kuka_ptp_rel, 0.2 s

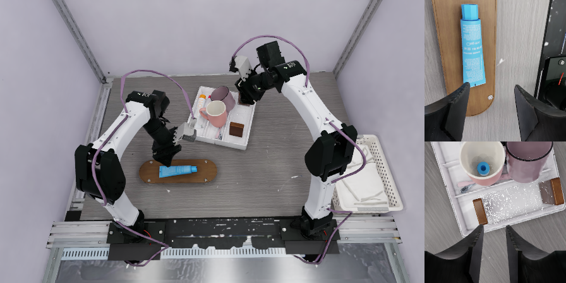R joints 21 110 113 -55 -23 -31, 426 -90 227, 37 57 -73, 85 -52 3, 24. L joints -17 96 83 -86 30 71, 225 177 148, -28 -44 -86, -95 0 31, 52. Camera -174 14 960, 50 2 -87, -1 -100 -3

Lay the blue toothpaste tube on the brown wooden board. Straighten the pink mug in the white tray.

R: PTP_REL {A1 0.07, A2 0.32, A3 0.43, A4 -0.37, A5 -0.11, A6 -0.07}
R: GRIP(24.6)
L: GRIP(52.4)
